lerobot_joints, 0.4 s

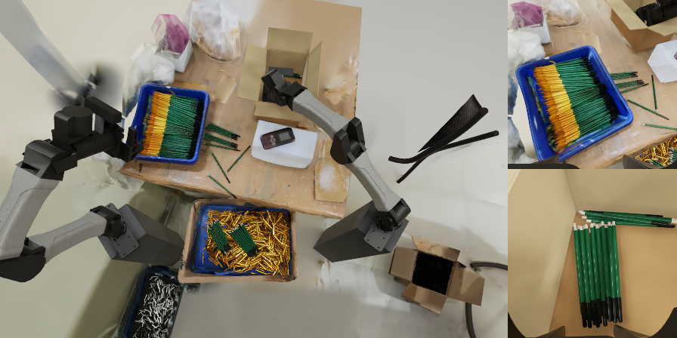R joints -11 159 149 -44 23 36, 508 -97 26, 67 6 -74, -2 -99 -10, 55. L joints 25 55 70 -56 4 3, 212 354 265, 63 -40 -66, -54 -84 0, 73. Camera -164 3 1000, 36 -1 -93, -2 -100 1
{"right_j1.pos": -10.5, "right_j2.pos": 158.7, "right_j3.pos": 149.3, "right_j4.pos": -44.2, "right_j5.pos": 22.5, "right_j6.pos": 36.2, "right_grip.pos": 75, "left_j1.pos": 24.9, "left_j2.pos": 55.4, "left_j3.pos": 69.8, "left_j4.pos": -56.2, "left_j5.pos": 3.8, "left_j6.pos": 3.4, "left_grip.pos": 99}

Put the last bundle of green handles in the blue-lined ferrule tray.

{"right_j1.pos": -10.5, "right_j2.pos": 157.0, "right_j3.pos": 147.7, "right_j4.pos": -42.7, "right_j5.pos": 22.3, "right_j6.pos": 36.2, "right_grip.pos": 77, "left_j1.pos": 24.9, "left_j2.pos": 55.4, "left_j3.pos": 69.8, "left_j4.pos": -56.2, "left_j5.pos": 3.8, "left_j6.pos": 3.4, "left_grip.pos": 100}
